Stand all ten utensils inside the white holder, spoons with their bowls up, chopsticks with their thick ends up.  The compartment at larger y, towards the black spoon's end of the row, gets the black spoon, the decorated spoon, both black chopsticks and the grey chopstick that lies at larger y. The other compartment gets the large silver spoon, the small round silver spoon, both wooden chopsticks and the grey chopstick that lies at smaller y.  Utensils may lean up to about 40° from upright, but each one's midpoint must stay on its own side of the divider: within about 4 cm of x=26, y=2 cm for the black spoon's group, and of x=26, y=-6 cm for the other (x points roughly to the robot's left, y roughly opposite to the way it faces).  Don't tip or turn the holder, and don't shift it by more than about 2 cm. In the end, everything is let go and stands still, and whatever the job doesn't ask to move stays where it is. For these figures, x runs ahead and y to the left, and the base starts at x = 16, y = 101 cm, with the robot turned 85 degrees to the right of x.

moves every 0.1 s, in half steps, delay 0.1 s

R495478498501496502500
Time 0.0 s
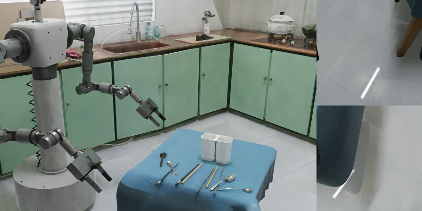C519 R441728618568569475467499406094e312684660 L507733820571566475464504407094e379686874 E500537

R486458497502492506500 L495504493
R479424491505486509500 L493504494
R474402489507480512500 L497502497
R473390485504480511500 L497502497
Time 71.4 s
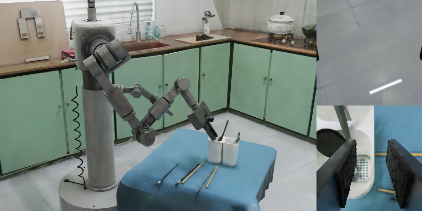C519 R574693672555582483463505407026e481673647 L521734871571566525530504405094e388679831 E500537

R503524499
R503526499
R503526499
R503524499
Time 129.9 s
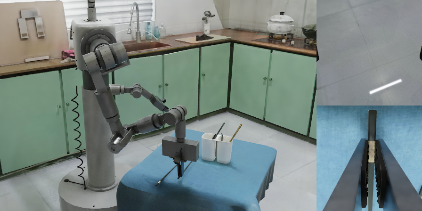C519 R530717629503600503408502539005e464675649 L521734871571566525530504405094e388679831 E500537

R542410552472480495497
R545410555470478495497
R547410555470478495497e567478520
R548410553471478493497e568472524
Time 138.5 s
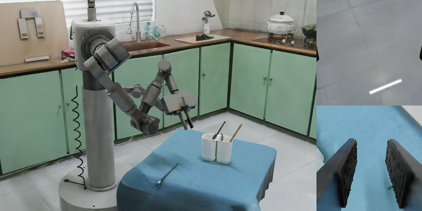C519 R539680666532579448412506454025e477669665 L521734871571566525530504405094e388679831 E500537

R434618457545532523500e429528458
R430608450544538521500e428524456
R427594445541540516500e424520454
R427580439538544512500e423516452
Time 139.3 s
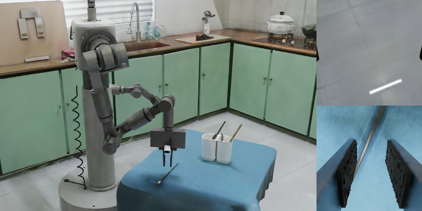C519 R512717643499600496401499514025e448677646 L521734871571566525530504405094e388679831 E500537

R455516420514540496500e440498457
R462508429509534497500e453496464
R471504440505526497500e462496469
R479500455503518497500e471496478
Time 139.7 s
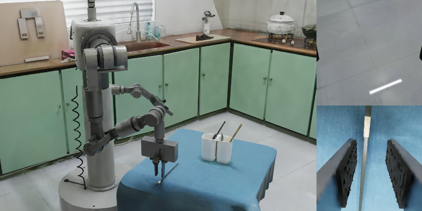C519 R503720627501600505409499541025e437677638 L521734871571566525530504405094e388679831 E500537

R486498472503512497500e481498487
R495500490e491498495
hold
hold
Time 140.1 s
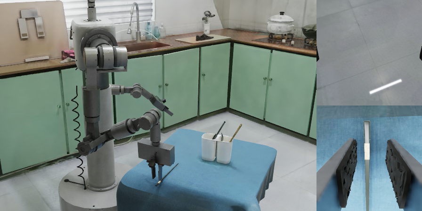C519 R501720622503600507412500547025e433677635 L521734871571566525530504405094e388679831 E500537

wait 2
R503508503
R509518505500498500500
R509522505
R509522505
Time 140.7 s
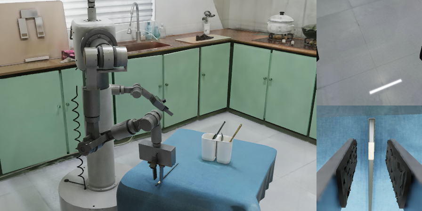C519 R503722622504600507412500547025e433677635 L521734871571566525530504405094e388679831 E500537

R506520506e494500487
R504520508e490500484
R501512503499500502475
R500504500499500502475
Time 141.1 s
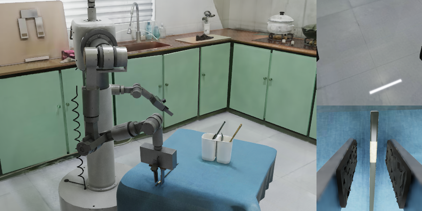C519 R504727624503600507412500547016e432677635 L521734871571566525530504405094e388679831 E500537

R500500500500500500494
hold
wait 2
R505480504
R508460507
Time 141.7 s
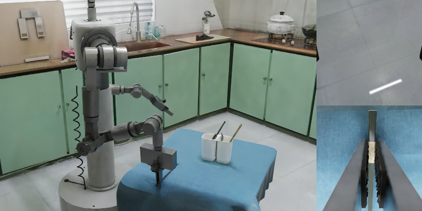C519 R504726624503600507412499547005e433677634 L521734871571566525530504405094e388679831 E500537

R517432512
R522412518
R525404519e582496339
R524406516e605464242
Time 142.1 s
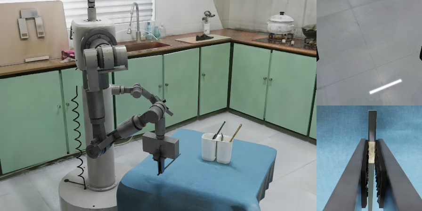C519 R507712628503600507412499548005e443678628 L521734871571566525530504405094e388679831 E500537

R508444496496494501497e572464324
R500480487496494501497e529480436
R501498496
hold
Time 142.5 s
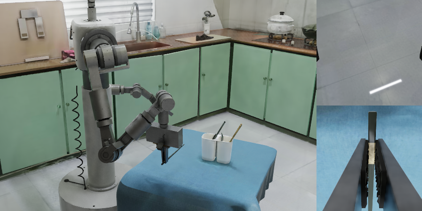C519 R510702628504600506412501548005e456674599 L521734871571566525530504405094e388679831 E500537

hold
R503500505498496499497e505500504
R512500514497488497497e515502511
R525502527494478494497e526506523
R539500540490470492497e541506535
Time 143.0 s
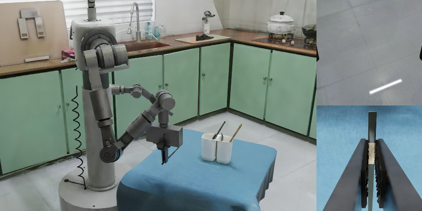C519 R511702631505600505409502541005e458674601 L521734871571566525530504405094e388679831 E500537

R550498552487462489497e555506543
R565492559482454486497e564504550
R575482566476446482497e574500558
R587470570471442478497e581494562
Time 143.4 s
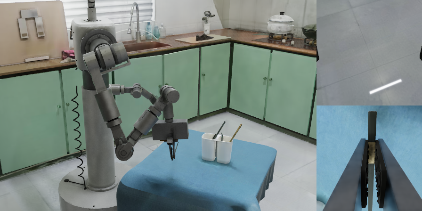C519 R522701641513599495401513509005e469675610 L521734871571566525530504405094e388679831 E500537

R592456572466440476497e587488564
R598440574461440472497e592480566
R602422573455440469497e592472566
R603406571450444465497e591464563
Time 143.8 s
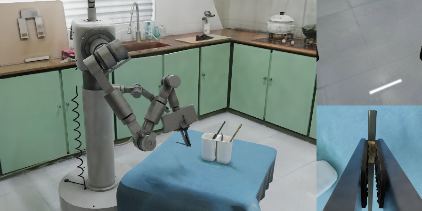C519 R542691656537591479412526459005e487672623 L521734871571566525530504405094e388679831 E500537

R599392570447450464497e590458561
R590380565445454463497e585452557
R579372561447460464497e578448551
R566372557449468462497e571448546
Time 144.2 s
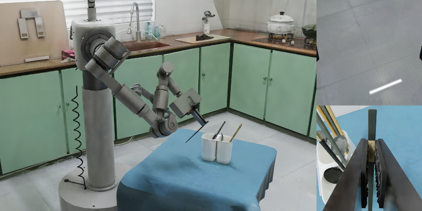C519 R561669670567566467442520421005e505663636 L521734871571566525530504405094e388679831 E500537

R552376553453474464497e563448539
R540388545459482470497e552452534
R527404534466488474497e541458528
R517428526475492479497e530468518
